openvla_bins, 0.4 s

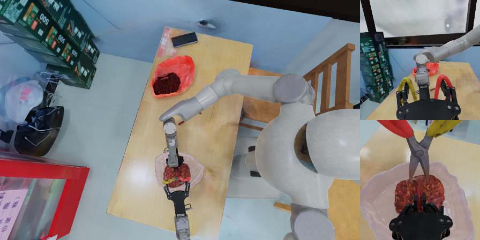R -20 253 1077, 12 91 40, -99 14 -3, 10. L -15 259 869, -14 -98 16, 99 -14 3, 70. Camera 1172, 0 -26 -97

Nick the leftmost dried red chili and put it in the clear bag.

124 126 139 140 125 129 29 128 128 128 128 128 128 255
